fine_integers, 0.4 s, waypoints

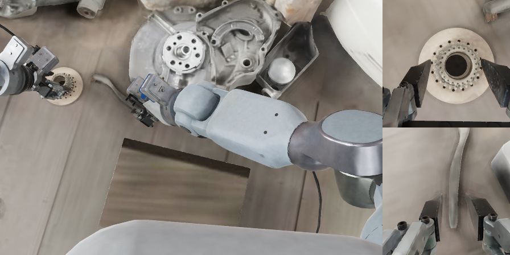R 471 181 19, 25 52 -82, 90 -45 -1, 28. L 515 368 29, 34 -26 -90, -61 -79 0, 58. Camera 90 20 1186, 28 2 -96, 8 -100 0
47098,18094,1896,-23170,-14324,-7251,2789,51491,36791,2909,27804,-9413,6224,5779

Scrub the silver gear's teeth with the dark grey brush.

46981,17541,6279,-23206,-14304,-7237,2842,50556,37164,7273,27887,-9461,6151,5754
